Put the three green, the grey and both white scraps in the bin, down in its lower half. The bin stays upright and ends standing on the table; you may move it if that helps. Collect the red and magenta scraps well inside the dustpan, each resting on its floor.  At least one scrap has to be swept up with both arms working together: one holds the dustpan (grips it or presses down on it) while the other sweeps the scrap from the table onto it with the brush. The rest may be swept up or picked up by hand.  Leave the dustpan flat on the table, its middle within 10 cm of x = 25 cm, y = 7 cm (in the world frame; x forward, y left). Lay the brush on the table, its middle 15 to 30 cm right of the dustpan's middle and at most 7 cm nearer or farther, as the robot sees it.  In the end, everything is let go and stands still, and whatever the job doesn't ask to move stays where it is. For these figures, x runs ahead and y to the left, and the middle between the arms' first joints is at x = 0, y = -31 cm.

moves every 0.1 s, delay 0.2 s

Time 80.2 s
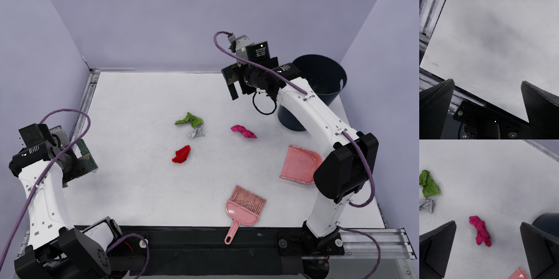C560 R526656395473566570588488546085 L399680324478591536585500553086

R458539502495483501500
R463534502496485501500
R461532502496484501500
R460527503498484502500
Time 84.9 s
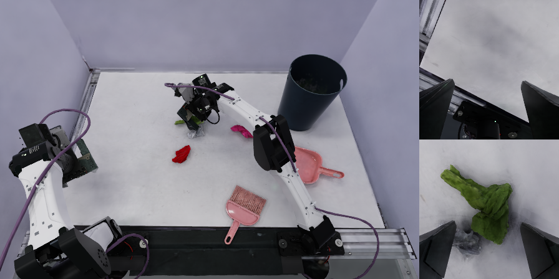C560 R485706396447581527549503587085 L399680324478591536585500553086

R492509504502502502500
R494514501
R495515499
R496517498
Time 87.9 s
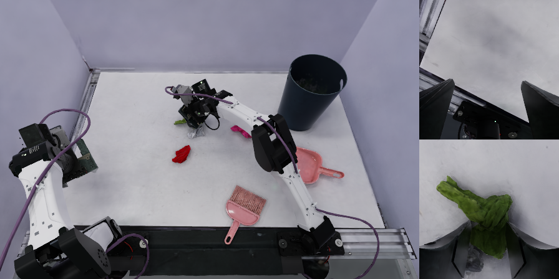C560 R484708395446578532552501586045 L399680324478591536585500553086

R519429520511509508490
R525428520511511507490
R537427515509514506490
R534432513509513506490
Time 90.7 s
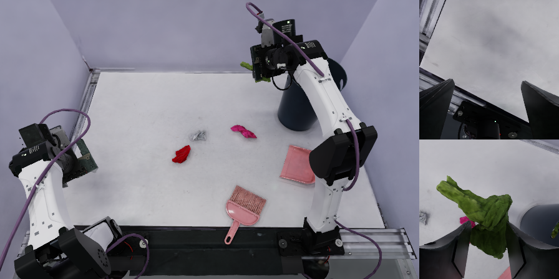C560 R548647405480569570596500527045 L399680324478591536585500553086

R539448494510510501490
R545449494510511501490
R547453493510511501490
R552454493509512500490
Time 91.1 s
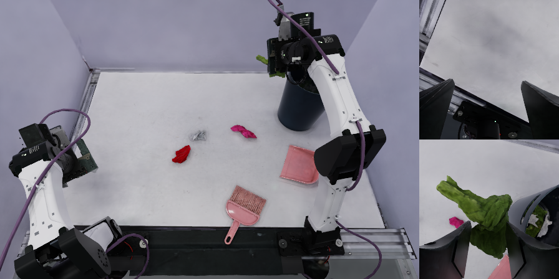C560 R558643406487569571598500518045 L399680324478591536585500553086

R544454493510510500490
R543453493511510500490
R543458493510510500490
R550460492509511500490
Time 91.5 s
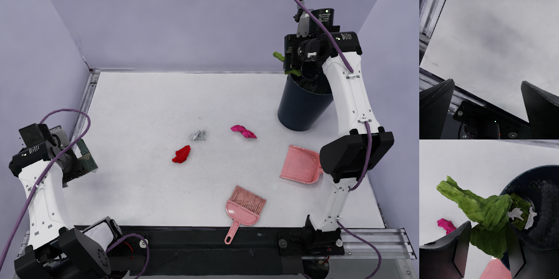C560 R572641406495569572600500507045 L399680324478591536585500553086

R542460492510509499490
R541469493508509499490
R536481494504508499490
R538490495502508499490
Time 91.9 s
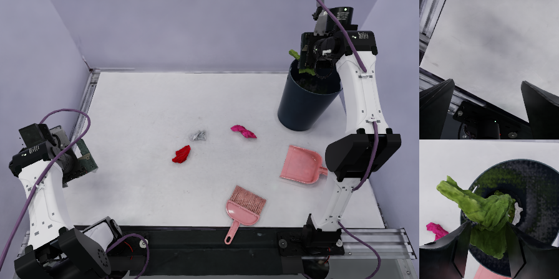C560 R584640406502569572600500497045 L399680324478591536585500553086

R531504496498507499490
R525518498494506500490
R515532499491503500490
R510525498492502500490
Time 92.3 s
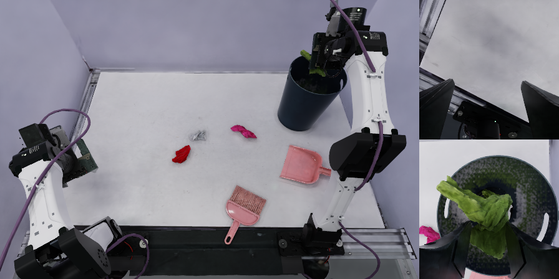C560 R592643405506571570600500491045 L399680324478591536585500553086

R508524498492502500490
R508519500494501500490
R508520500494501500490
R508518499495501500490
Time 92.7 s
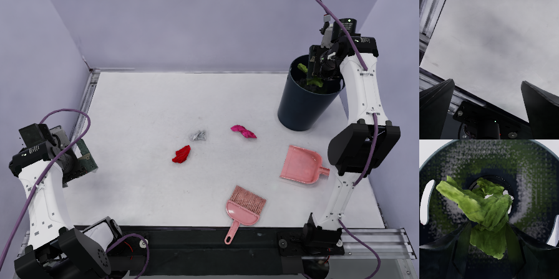C560 R593657405506580559600500491045 L399680324478591536585500553086

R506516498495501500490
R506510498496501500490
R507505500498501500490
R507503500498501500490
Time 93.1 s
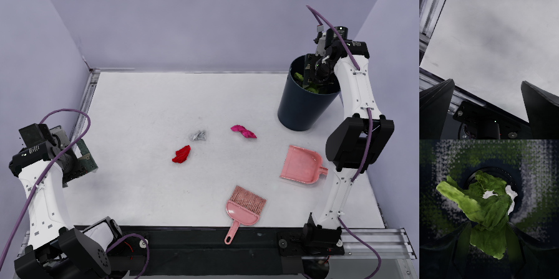C560 R593667405505585552600500490045 L399680324478591536585500553086

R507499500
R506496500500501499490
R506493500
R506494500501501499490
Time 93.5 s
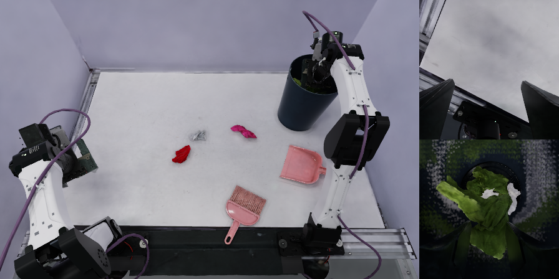C560 R593672405504588548600500490045 L399680324478591536585500553086

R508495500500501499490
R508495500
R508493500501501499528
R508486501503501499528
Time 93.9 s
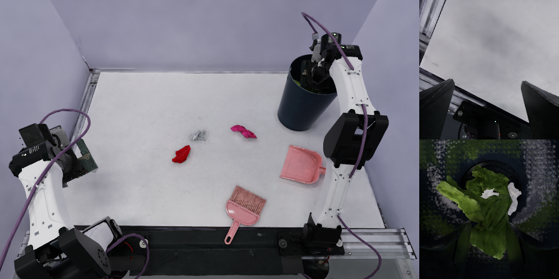C560 R593675405504589545600500490045 L399680324478591536585500553086

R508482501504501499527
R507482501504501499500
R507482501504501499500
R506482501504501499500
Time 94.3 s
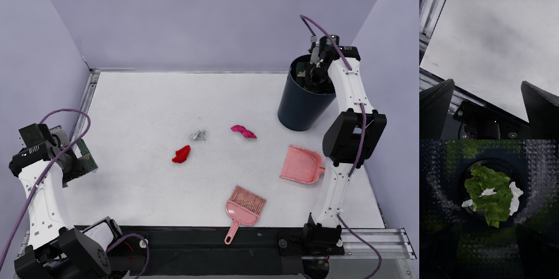C560 R593676405504590544600500490071 L399680324478591536585500553086

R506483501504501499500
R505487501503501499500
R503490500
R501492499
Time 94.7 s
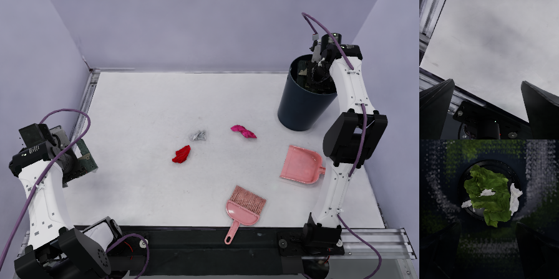C560 R594674405505589546599500489071 L399680324478591536585500553086

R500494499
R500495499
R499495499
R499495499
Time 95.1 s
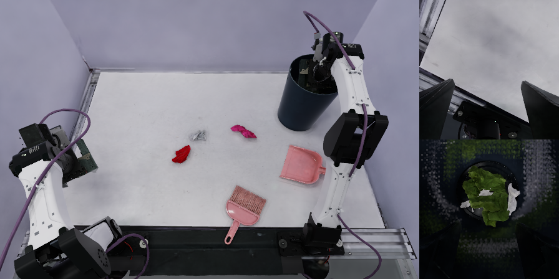C560 R594673405505589546599500489071 L399680324478591536585500553086

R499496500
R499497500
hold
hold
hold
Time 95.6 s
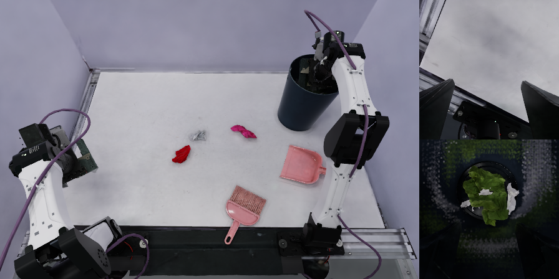C560 R594671405506588547599500489071 L399680324478591536585500553086

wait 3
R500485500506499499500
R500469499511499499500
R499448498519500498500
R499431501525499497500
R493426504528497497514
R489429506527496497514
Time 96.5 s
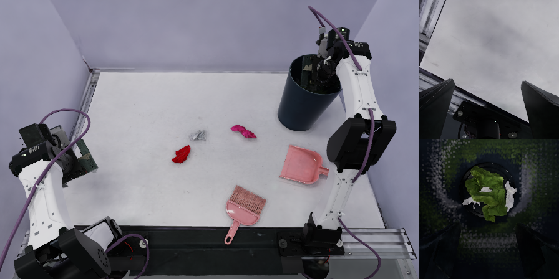C560 R594659402507582557599500489071 L399680324478591536585500553086

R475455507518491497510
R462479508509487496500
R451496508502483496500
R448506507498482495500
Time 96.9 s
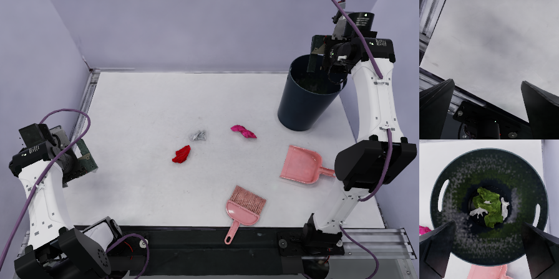C560 R590637401506566575600499493085 L399680324478591536585500553086

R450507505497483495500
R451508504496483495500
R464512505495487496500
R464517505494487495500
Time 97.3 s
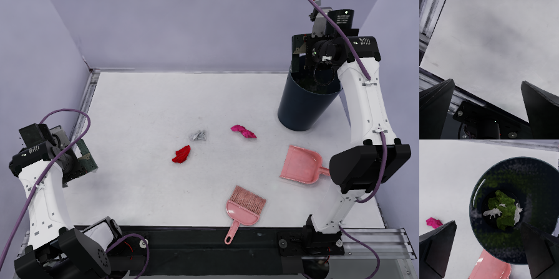C560 R574635400496565576599495510085 L399680324478591536585500553086

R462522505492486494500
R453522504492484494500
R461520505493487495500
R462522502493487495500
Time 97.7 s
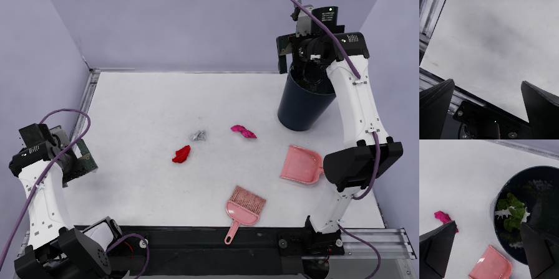C560 R563635400489567573597491522085 L399680324478591536585500553086

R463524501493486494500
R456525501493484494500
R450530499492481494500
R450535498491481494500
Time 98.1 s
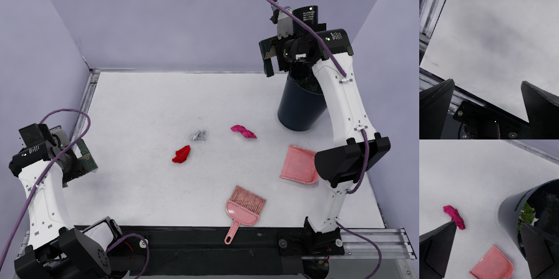C560 R552636398483570570593488535085 L399680324478591536585500553086

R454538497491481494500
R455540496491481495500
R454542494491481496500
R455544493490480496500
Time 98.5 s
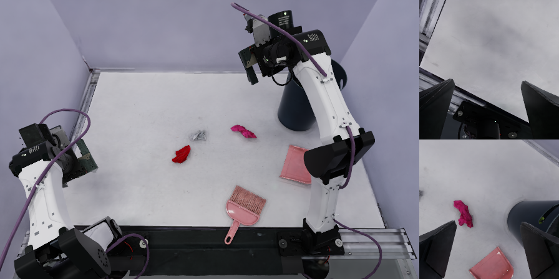C560 R539642396477574563586485550085 L399680324478591536585500553086

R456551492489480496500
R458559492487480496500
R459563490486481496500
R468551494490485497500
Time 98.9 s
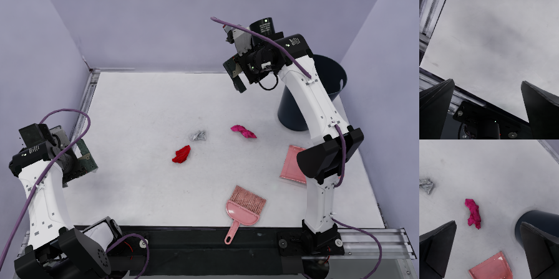C560 R529648393470578554576485563085 L399680324478591536585500553086

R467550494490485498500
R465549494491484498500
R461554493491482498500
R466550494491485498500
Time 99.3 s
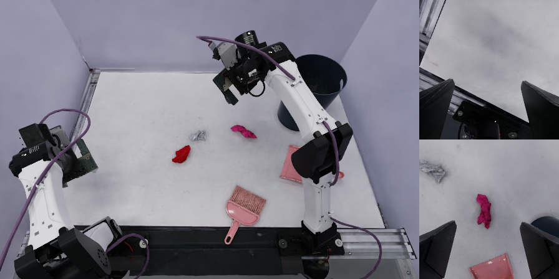C560 R522657390467583545567487573085 L399680324478591536585500553086

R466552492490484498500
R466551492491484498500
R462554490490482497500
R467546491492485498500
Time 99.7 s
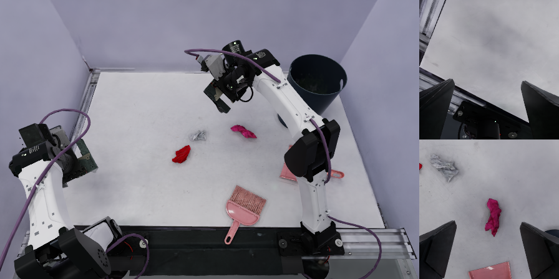C560 R515667387465587535558490581085 L399680324478591536585500553086

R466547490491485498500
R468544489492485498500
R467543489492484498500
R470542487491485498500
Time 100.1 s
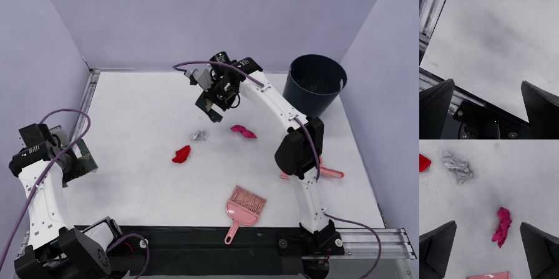C560 R507677385465590527547493588085 L399680324478591536585500553086

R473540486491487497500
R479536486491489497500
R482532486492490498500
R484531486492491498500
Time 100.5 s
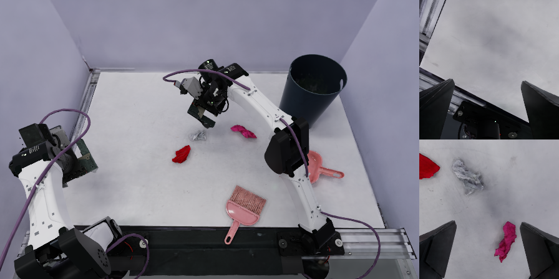C560 R500684383465591520537494593085 L399680324478591536585500553086

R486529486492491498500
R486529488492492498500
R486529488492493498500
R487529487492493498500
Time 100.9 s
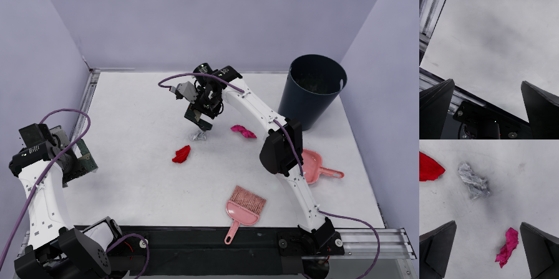C560 R497686382465592517533495594085 L399680324478591536585500553086

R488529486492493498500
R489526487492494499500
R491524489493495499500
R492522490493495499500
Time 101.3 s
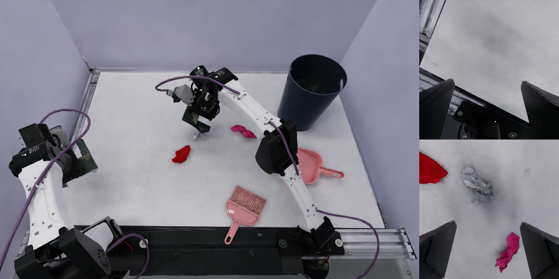C560 R496689381466593515530496595085 L399680324478591536585500553086

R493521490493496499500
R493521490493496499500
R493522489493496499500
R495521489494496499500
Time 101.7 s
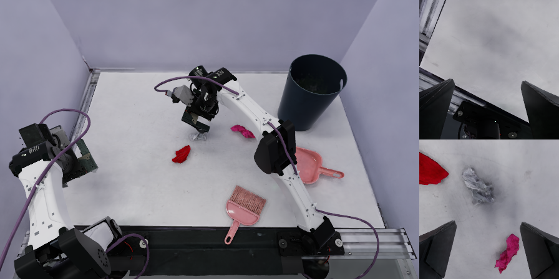C560 R495689381466593514529496596085 L399680324478591536585500553086

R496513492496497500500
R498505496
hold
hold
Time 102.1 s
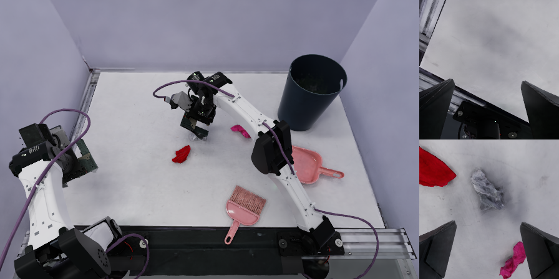C560 R494694378466594508525501597085 L399680324478591536585500553086

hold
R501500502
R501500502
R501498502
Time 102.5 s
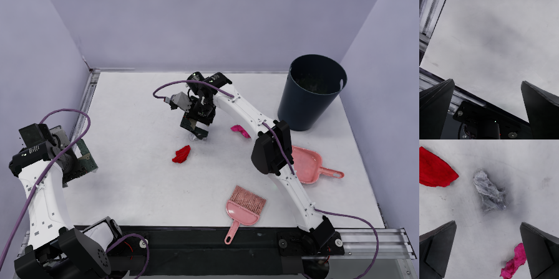C560 R494695378466594507525502597085 L399680324478591536585500553086

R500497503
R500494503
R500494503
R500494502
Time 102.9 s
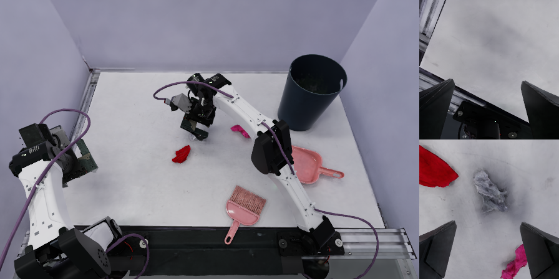C560 R494696378466594506525502597085 L399680324478591536585500553086

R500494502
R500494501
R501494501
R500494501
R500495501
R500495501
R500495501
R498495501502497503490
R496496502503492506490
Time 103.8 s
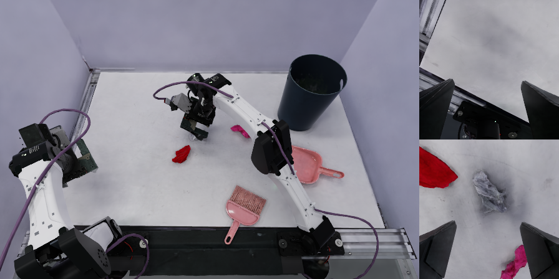C560 R494696378466594507525502597085 L399680324478591536585500553086

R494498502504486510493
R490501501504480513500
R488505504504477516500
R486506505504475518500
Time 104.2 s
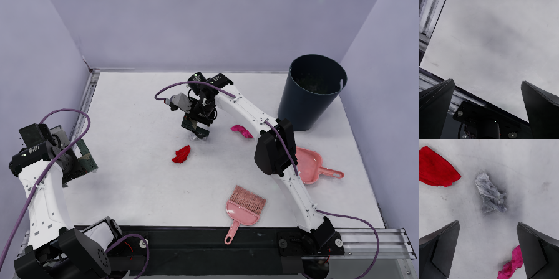C560 R493694377460592506516500599076 L399680324478591536585500553086

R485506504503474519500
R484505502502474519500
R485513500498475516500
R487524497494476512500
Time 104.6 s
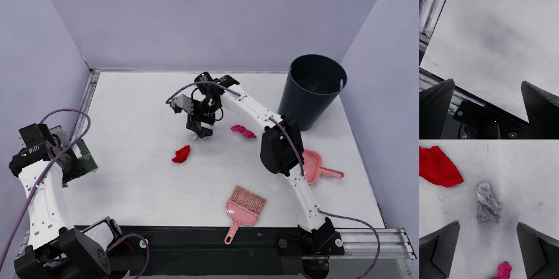C560 R490694380446584500495497600076 L399680324478591536585500553086

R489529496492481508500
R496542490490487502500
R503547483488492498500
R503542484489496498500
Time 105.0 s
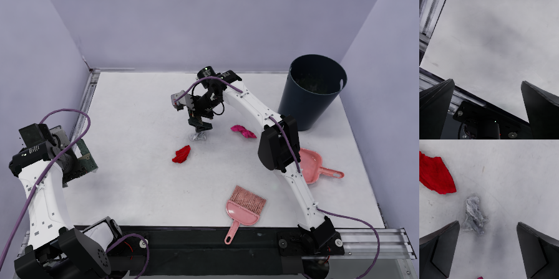C560 R486694383437577492477492597076 L399680324478591536585500553086

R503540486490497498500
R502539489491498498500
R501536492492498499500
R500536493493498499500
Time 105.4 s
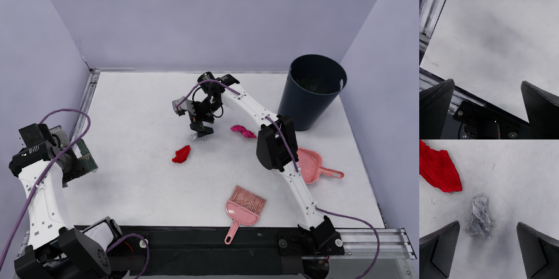C560 R487699381439578488475496597076 L399680324478591536585500553086

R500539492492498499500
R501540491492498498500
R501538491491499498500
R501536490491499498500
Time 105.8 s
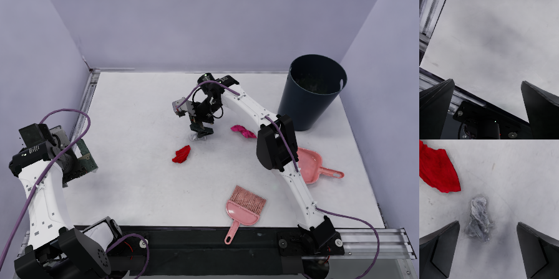C560 R487699381438578488475495597076 L399680324478591536585500553086

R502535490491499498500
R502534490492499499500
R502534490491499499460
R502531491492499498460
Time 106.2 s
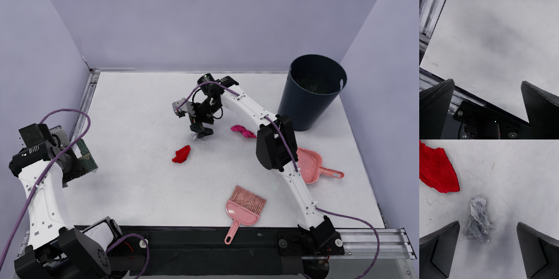C560 R487701381438578487474495597076 L399680324478591536585500553086

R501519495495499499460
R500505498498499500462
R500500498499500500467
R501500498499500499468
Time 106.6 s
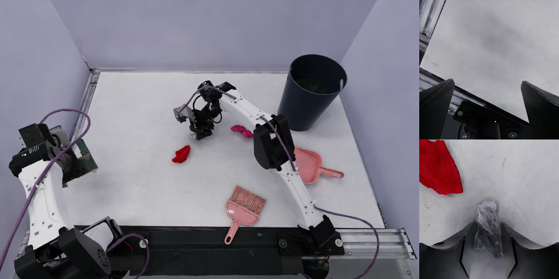C560 R487708379439577482474502596033 L399680324478591536585500553086

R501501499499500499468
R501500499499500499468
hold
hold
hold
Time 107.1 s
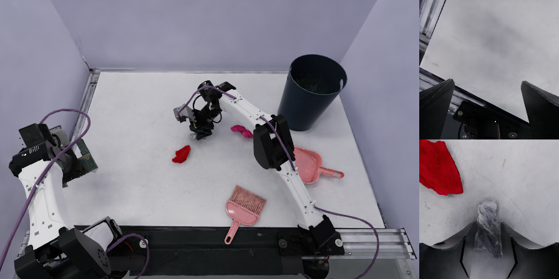C560 R487708379439577482473502596033 L399680324478591536585500553086

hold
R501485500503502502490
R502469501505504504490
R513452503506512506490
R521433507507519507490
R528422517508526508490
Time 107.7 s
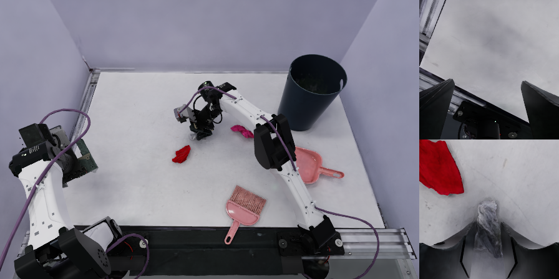C560 R488708377439577481475504597033 L399680324478591536585500553086

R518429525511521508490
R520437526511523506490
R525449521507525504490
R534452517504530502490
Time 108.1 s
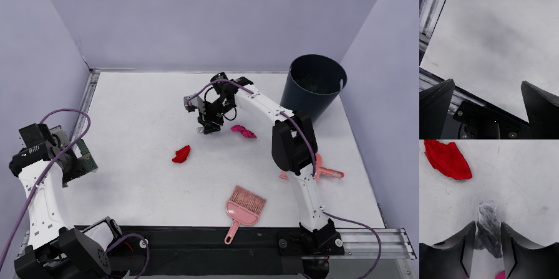C560 R496691380433574496494499600033 L399680324478591536585500553086

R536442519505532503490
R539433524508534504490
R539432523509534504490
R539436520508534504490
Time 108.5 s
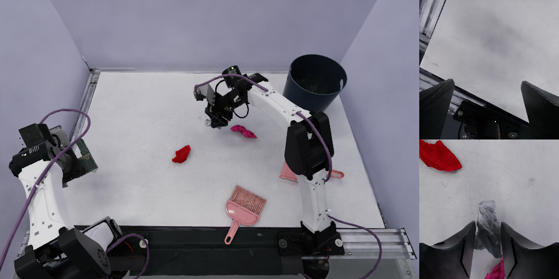C560 R506683382435575511519503598033 L399680324478591536585500553086

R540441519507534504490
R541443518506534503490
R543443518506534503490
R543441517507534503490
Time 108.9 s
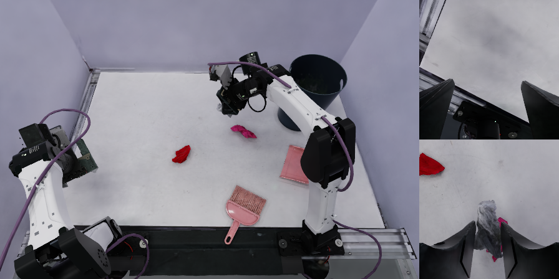C560 R517669386439574530546501589033 L399680324478591536585500553086

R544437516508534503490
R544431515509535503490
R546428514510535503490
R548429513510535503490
